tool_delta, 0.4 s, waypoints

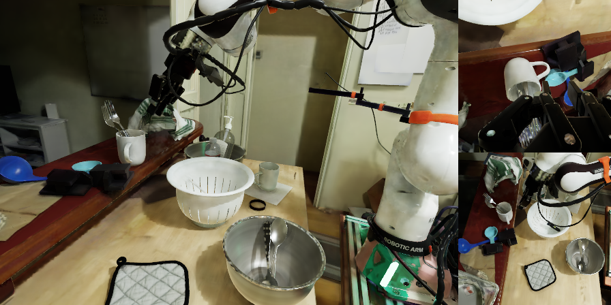R -190 132 641, -48 87 -11, -25 -25 -94, 31. Camera 477, 2 35 94, 100 -6 0

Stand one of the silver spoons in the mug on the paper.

R672516486508523559501
